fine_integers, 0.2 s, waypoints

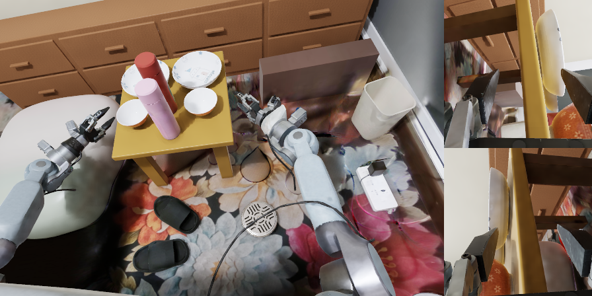R 704 -84 351, 71 69 -14, -1 -19 -98, 61. L 643 378 346, 88 -48 -6, -3 -19 98, 62. Camera 100 -183 1052, 49 16 -85, 10 -99 -13
70413,-8406,35072,-16602,5816,-6891,6142,64253,37800,34566,15538,7463,9468,6187

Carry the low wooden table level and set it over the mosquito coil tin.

71028,-8037,35165,-16133,6077,-6685,6163,64751,37348,34470,15102,7718,9258,6086
